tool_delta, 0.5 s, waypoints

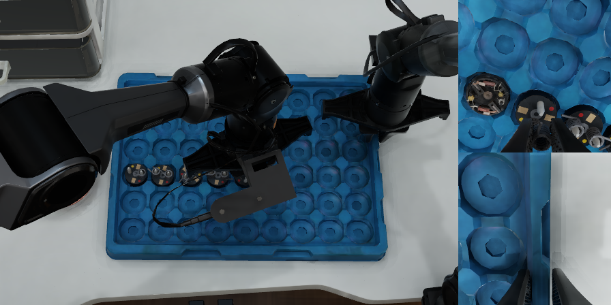R 203 940 449, 0 100 1, 100 0 -1, 12. L 24 911 379, 0 100 1, -94 0 -35, 10. Camera 970, 0 91 40, 100 0 0

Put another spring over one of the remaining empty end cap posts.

R500500500500500500488 L503501510500500500494
